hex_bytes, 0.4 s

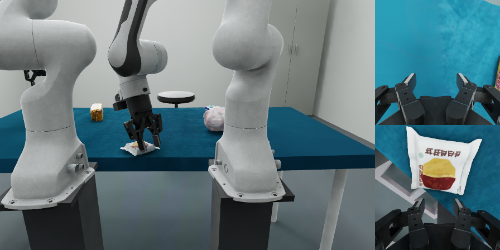R -120 301 750, 25 94 -23, 65 1 76, 50. L -686 188 1198, 0 100 0, 96 0 28, 70. Camera 339, 0 30 95, 100 0 0

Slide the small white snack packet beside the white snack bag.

A628047288068BC80269B8008008008008008002DC
